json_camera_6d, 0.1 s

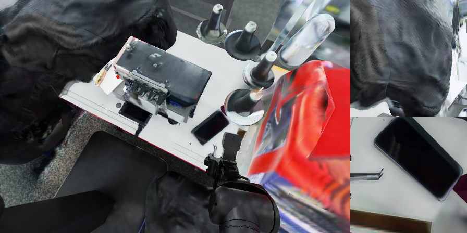R 155 156 705, 9 -11 99, 98 21 -6, 37. L -549 -267 580, 52 -44 73, 76 63 -17, 107. Camera 783, 0 -29 -96
{"right": {"position": [0.155, 0.156, 0.705], "rotation": [0.197, -0.973, -0.123, 0.976, 0.206, -0.064], "gripper": 0.037}, "left": {"position": [-0.549, -0.267, 0.580], "rotation": [0.387, -0.643, -0.661, 0.759, 0.629, -0.168], "gripper": 0.107}}

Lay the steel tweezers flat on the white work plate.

{"right": {"position": [0.157, 0.155, 0.717], "rotation": [0.174, -0.977, -0.122, 0.982, 0.182, -0.058], "gripper": 0.023}, "left": {"position": [-0.549, -0.267, 0.580], "rotation": [0.387, -0.643, -0.661, 0.759, 0.629, -0.168], "gripper": 0.107}}
